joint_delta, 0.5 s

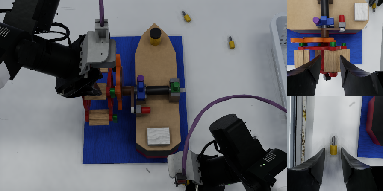R joints 37 71 25 -18 -39 -50, 130 -101 19, -9 71 -70, 99 11 -2, 30. L joints -20 92 82 -56 45 58, 295 93 192, 2 -76 -65, -100 -3 0, 33. Camera 4 4 860, 37 0 -93, 2 -100 1

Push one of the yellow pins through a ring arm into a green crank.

R489504503494494494499 L505499468539499498501
